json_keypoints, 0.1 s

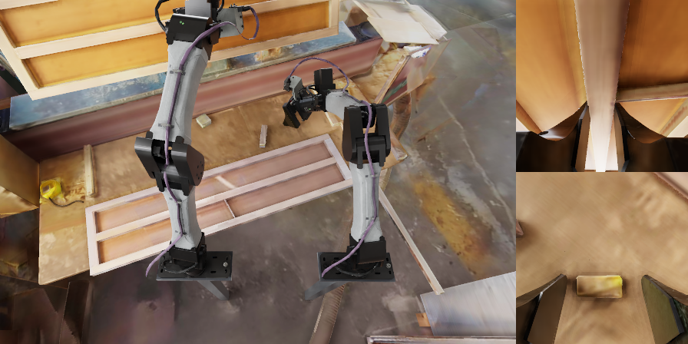R 554 -69 19, 39 67 -63, 86 -50 0, 79. L 517 248 411, 84 30 -44, -42 -13 -90, 24. Camera -157 48 856, 48 0 -88, 1 -100 0
{"right": {"points": [507.0, -149.7, 93.8, 511.6, -43.9, 18.6, 597.2, -93.9, 18.8]}, "left": {"points": [415.9, 211.3, 463.9, 508.0, 244.8, 391.2, 526.5, 250.7, 430.8]}}

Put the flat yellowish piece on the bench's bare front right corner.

{"right": {"points": [501.6, -151.9, 88.3, 506.7, -49.1, 10.7, 587.5, -97.2, 9.3]}, "left": {"points": [415.8, 211.5, 463.8, 513.1, 246.4, 402.0, 521.5, 249.1, 419.9]}}
